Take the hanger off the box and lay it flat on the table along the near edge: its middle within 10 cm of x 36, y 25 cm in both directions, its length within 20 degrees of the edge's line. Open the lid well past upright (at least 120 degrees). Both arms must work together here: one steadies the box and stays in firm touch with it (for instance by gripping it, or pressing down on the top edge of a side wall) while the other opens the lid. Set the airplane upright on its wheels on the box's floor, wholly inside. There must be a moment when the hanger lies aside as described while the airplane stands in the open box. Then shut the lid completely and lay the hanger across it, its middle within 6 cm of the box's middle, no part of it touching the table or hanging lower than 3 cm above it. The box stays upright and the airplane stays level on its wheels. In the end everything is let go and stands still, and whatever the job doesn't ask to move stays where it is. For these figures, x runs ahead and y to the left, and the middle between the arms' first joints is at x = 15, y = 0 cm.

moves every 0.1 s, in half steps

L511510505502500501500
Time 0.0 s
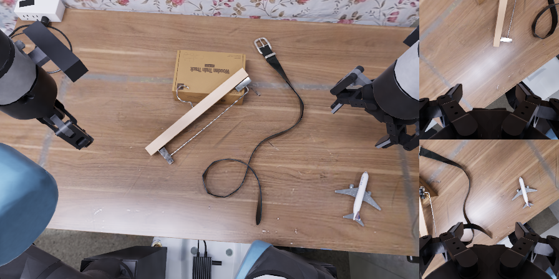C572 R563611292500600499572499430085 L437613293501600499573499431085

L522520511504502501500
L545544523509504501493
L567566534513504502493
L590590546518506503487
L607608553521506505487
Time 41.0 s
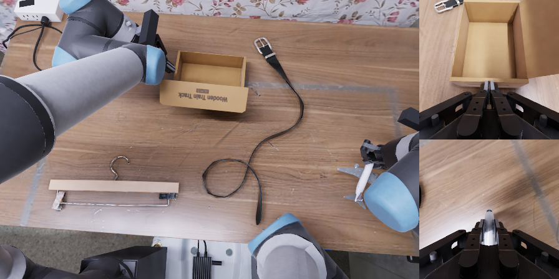C572 R596660289509599514585500448016 L470670360554584496492501400001

R393486652501534498490 L501504498
R389492657501534498490 L501504498
R388496658503534500490 L501504498
R387498660503534500490 L501504498
R386498662503536500490 L501504498
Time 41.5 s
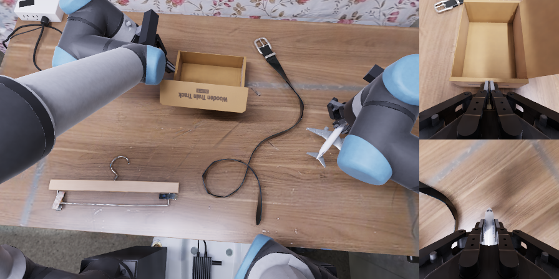C572 R579659312511599512575500434016 L470670360554584496492501400001

R386498662501536498490 L501504498
R386500662501536498490 L501504498
R386500662500534500490 L501504498
R385500659500534500490 L501504498
R384500658500534500490 L501504498
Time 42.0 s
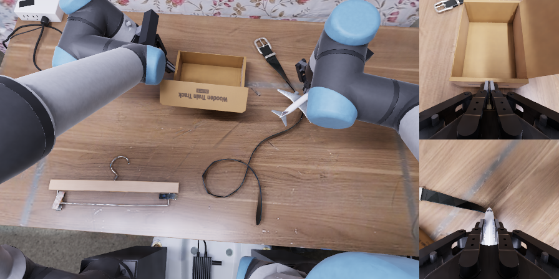C572 R563658336513599510561500421016 L470670360554584496492501400001

R375502649500536500490 L501504498
R368504642500536500490
R352508620500538500490
R339510600500538500490 L501504498
R325514571500538500490
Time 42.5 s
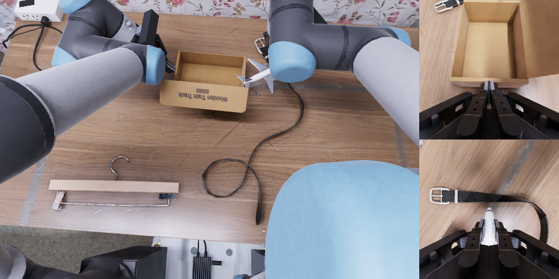C572 R545659354515599508547500412016 L470670360554584496492501400001

R317516548500538500490 L501504498
R322518524500534500490
R330518510500532500490 L501504498
R358514501500526500490
R385512498500520500490 L501504498
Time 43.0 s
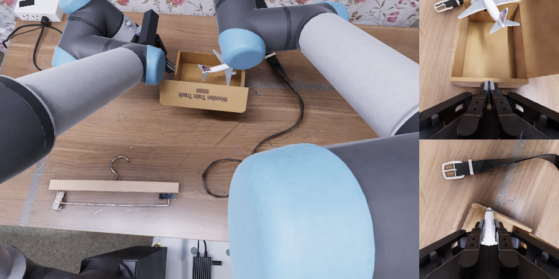C572 R519661360516599505530500405016 L470670360554584496492501400001

R422508498500514500490 L501504498
R453506500500508500490
R474504501
R487502501
R494502501 L501504498
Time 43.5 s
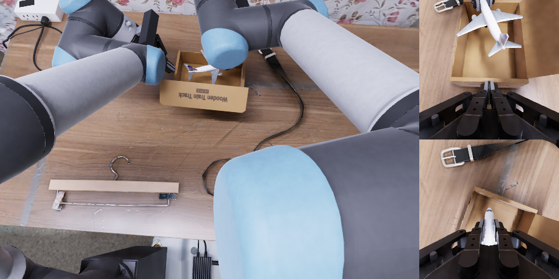C572 R509662359516599504525500403016 L470670360554584496492501400001

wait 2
L501504498
L501504498
hold
L501504498
L501504498
hold
R503518502 L501504498
R504538505 L501504498
R504564505
R503586502
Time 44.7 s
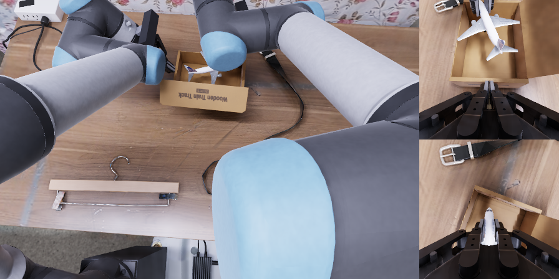C572 R509665360516599504525500403016 L470670360554584496492501400001

R502590501 L501504498
R503588500
R501574498
R501560498
R502544497
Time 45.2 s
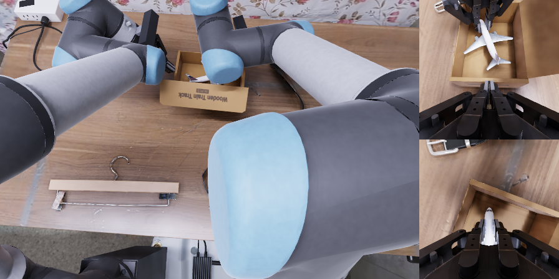C572 R509677360516599504525500403016 L470670360554584496492501400001

R502532497
R502522497 L501504498
R501514498
R501508498
R501506498 L501504498
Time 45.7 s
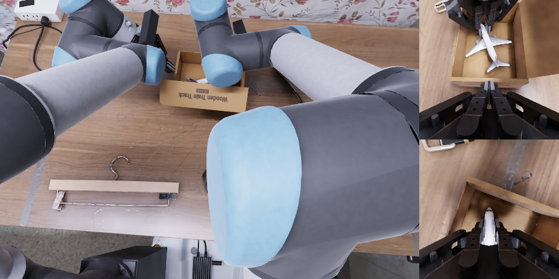C572 R509680360516599504525500403016 L470670360554584496492501400001

R501504498
R501504498
hold
hold
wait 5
R502498501500500500514
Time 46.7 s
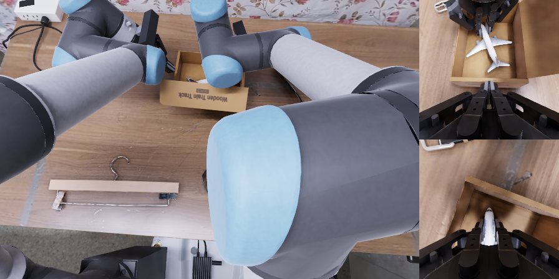C572 R509681360516599504525500403016 L470670360554584496492501400001

R502498501500500500508
R500498500500500500508
R500500500500500500508
R500500500500500500508
hold
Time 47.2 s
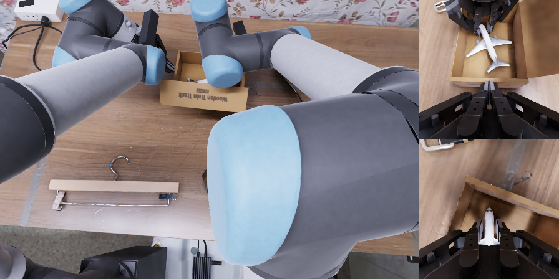C572 R509681360516599504525500403024 L470670360554584496492501400001

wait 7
R500482500
R500464500
R500440500
R499416502
R500386503
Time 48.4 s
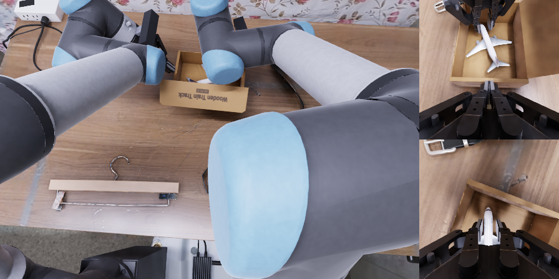C572 R510676360516599503525499403024 L470670360554584496492501400001

R500362503
R500350503
R500348503
R500366503
R500386503
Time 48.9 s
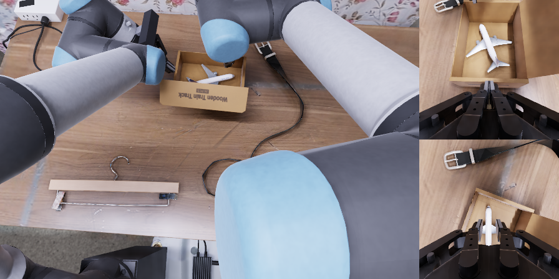C572 R510657360516599503525499403024 L470670360554584496492501400001

R500420503
R500446503
R499466502
R499478502
R500484503
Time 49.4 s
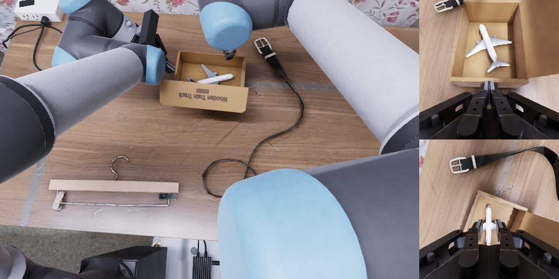C572 R510650360516599503525499403024 L470670360554584496492501400001

R500488503
R499492502
hold
hold
hold
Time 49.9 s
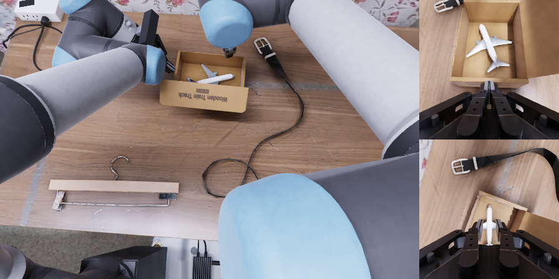C572 R509648360516599504525500403024 L470670360554584496492501400001

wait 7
R499488492
R496472485
R495440469498500503500
R491410454498500506500
R487388429499500509500
R482376406497500510500
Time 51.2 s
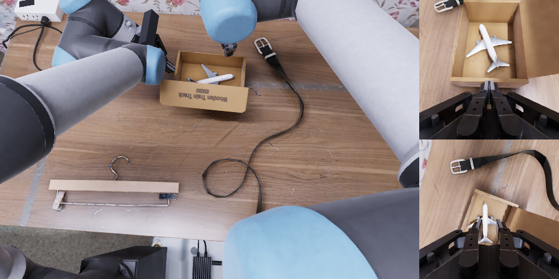C572 R509639355514599503525500403024 L470670360554584496492501400001

R477392378498500513517
R475414354498500513517
R473446335498500513530
R473472322496500512530
R472488317496500512536
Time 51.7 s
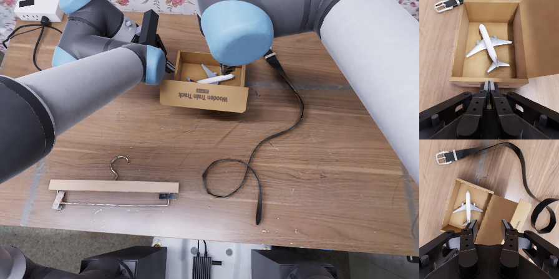C572 R505628334508600502525500403044 L470670360554584496492501400001

R472500314496500512527
R473508312496500512533
R473512312496500512527
R477548340497500510524
R482584368499500509518
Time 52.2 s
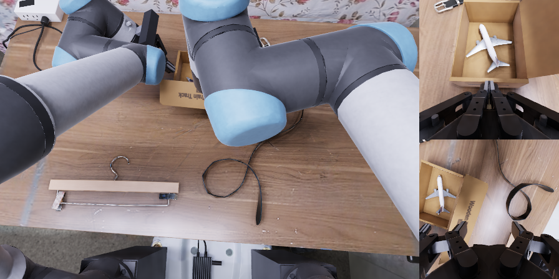C572 R501630307502600500524500403077 L470670360554584496492501400001

R487612412498500506511
R493630445499500504505
R495618469
R497604483
R499572492
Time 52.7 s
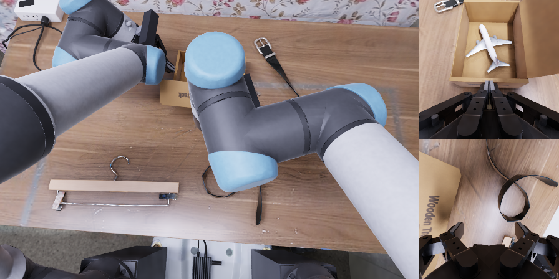C572 R500646299500600500524500403085 L470670360554584496492501400001

R499546494
R500526497
R500514497
R500508497
R498504499
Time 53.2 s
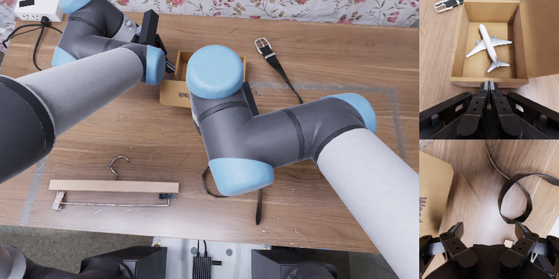C572 R500651298500600500524500403085 L470670360554584496492501400001

hold
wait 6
R503492517
R505488531
R506480549
R507472562
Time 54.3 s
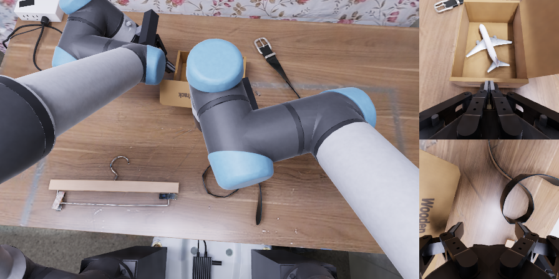C572 R500650301500600500524500403085 L470670360554584496492501400001

R509462583
R512456600
R514458617
R516462628
R517476633
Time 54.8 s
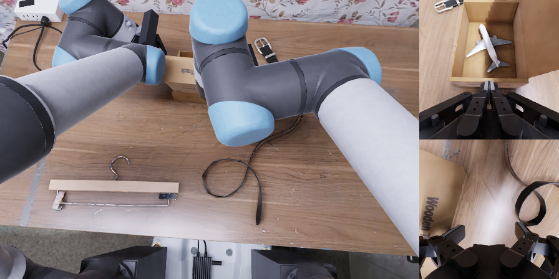C572 R501644314500600500524500403085 L470670360554584496492501400001

R518488639
R518508639
R518524639
R518546632
R517562626
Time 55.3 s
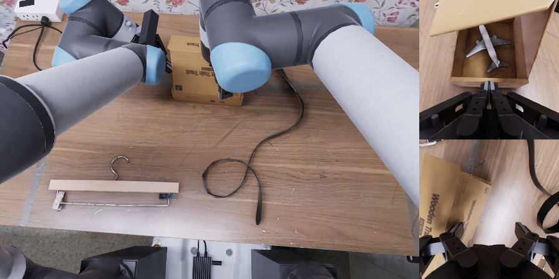C572 R503645336500600500524500403085 L470670360554584496492501400001

R516580615
R514594607
R512606590
R509612576
R508608557
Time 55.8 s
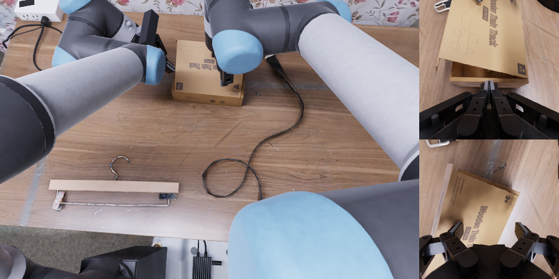C572 R505658351500600500524500403085 L470670360554584496492501400001

R507602542
R504580528
R504562518
R505548511
R504538505
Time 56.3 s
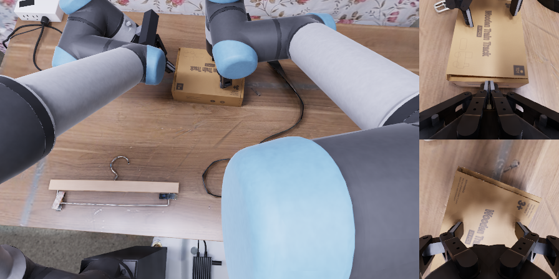C572 R505669355500600500524500403085 L470670360554584496492501400001

R504528501
R503520500
R504514498
R504510498
R504508498
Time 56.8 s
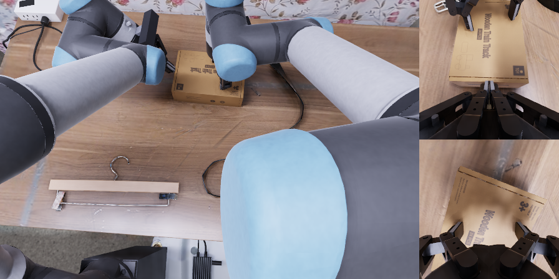C572 R505672355500600500524500403085 L470670360554584496492501400001

R504506498
R503506500
R503504500
R503504500
R503504500
R503504500
R503504500
R503504500
R503504500
R503504500
R503486500 L494486501
R503468500 L487470501
R514434495 L468452479499500504499
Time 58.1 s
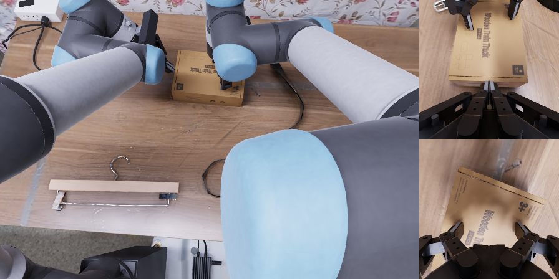C572 R505671355500600500525500403085 L469670360554584495492500400001

R522402494 L453434459501500508499
R558392481 L440440422502498514499
R589392468 L430452388503498520499
R622406457 L425468362504496525499
R645422447 L421478347504496528499
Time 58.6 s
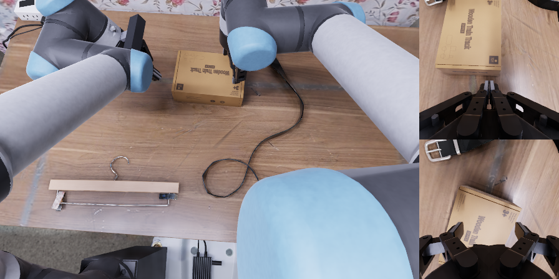C572 R515658352500600499524500403085 L460663347547588496493499400001

R658436442 L421484339506496529499
R666444437 L422486335506496529499
R667448436 L422488335506498529499
R670450435 L421488332505498531499
R670450435 L421490332505498531499
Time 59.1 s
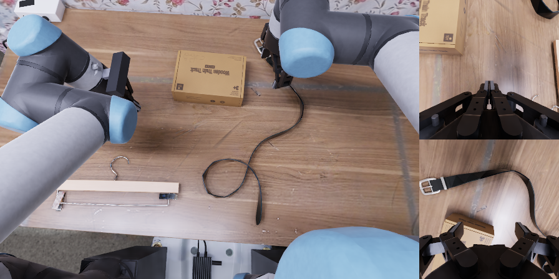C572 R539650343500600500524500403085 L448662323533594499495500400001

R670452435 L421490332505498531499
R668452434 L421492332505496531499
R670452433 L421492332506496529499
R668452434 L421494332506496529499
R668452434 L421494332506496529499
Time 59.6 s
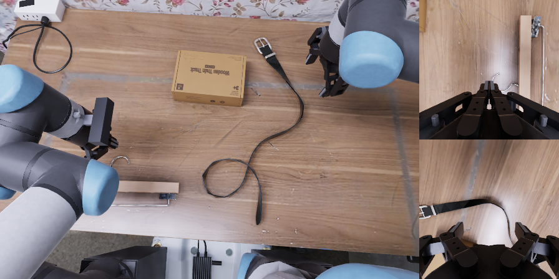C572 R565643334500600500524500403085 L436661297517598501496502400001

R653456438 L425510344506498529516
R639460445 L430524358505498531516
R609468455 L447540395506498526540
R585474465 L464552430504498522540
R555482475 L479542460504498515534
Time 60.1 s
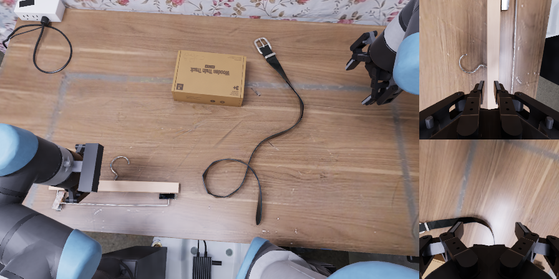C572 R584638327499600500524500403085 L427665278503600503497503400024

R533488485 L490530480503500510530
R517492490 L496516492502500504517
R509494494 L500506497502500501506
R505494496
R502494497
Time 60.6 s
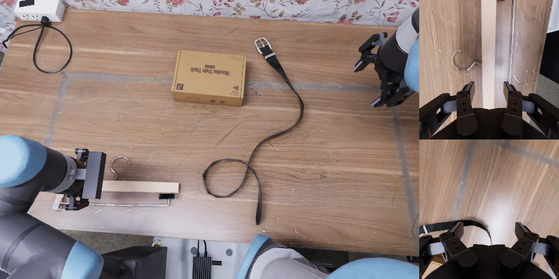C572 R587637326499600500524500403085 L426668276500600503498503400047

R501496498 L503498502
L503498502
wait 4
L502512501
L502526501
L503548502
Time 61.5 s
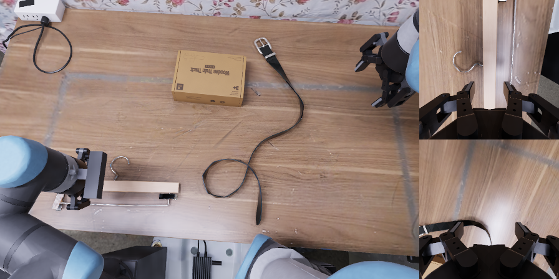C572 R587637325500600500524500403085 L426669277500600504498504400047

L503568502
L502572501
L500572500
L500564500
L498556499
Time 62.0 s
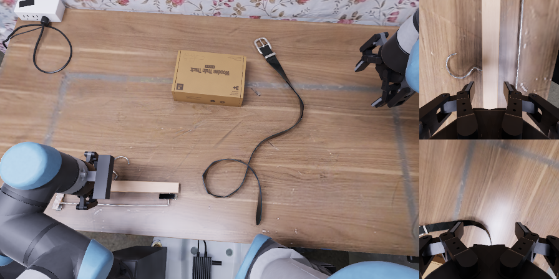C572 R587637325500600500525500403085 L427679277500600504498504400047

L500540497
L500526497
L500516497
L500508497
L500504497
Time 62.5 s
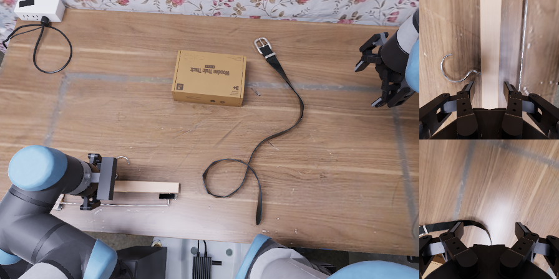C572 R587637325500600500524500403085 L427682277500600504498504400047

hold
hold
hold
hold
L500500500500502500460
L500500500500502500460
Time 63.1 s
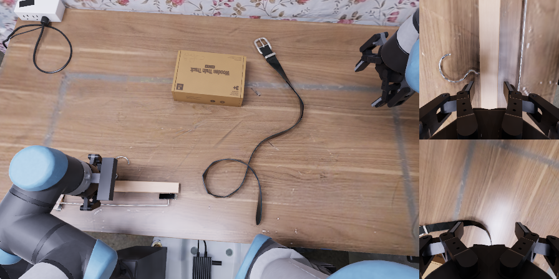C572 R587637325500600500524500403085 L427683277500600504497504400047

L499500502500502500460
hold
L499500502500500500467
L500500500500500500472
L502500501500500500472
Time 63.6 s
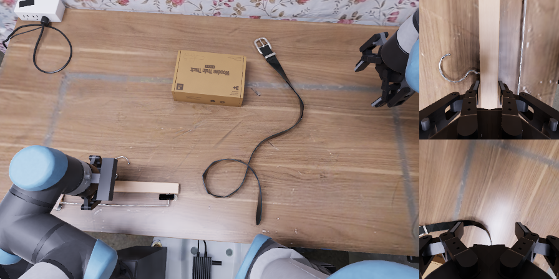C572 R587637325500600500524500403085 L427683277500600504497504400028

L502498501500500500472
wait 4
L500480500
L500462500
L500428500
L500398500
L509372511503502500490
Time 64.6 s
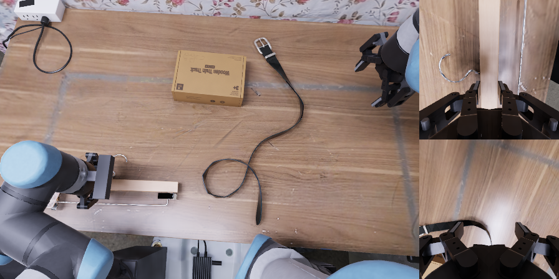C572 R587637325500600500524500403085 L427677277500600504497504400028

L518356523
L545382557
L568412586503504500490
L590446612
L604472629
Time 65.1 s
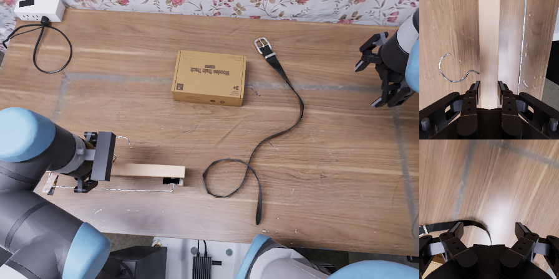C572 R587637325500600500524500403085 L434659286500600505495505400027

L611488640502504501490
L615498645
L617502646
L618504647502504501490
L618504647
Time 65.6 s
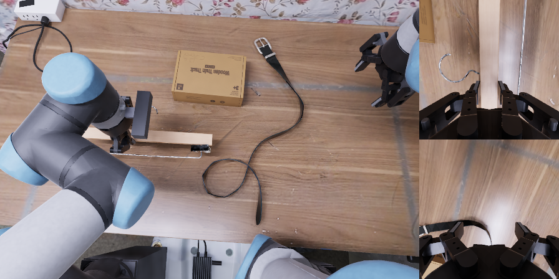C572 R587637325500600500524500403085 L451658307500600505494505400027

L618504647
L617504649500504500490
L617504649501504498490
L617504649
L618504647503504500490
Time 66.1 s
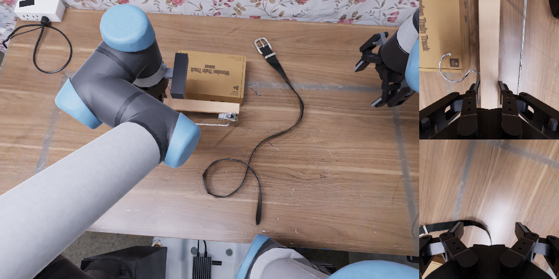C572 R587637325500600500524500403085 L469658329500600506492506401027

L618504647
L618504647502504501490
L611512640
L606520633
L579538599
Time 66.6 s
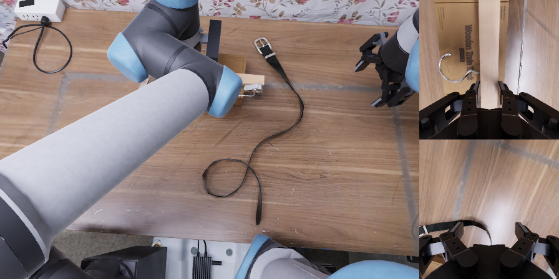C572 R587637325500600500524500403085 L486659351501600507490507401027

L554552569
L531556539
L515554521
L507542510
L501528506
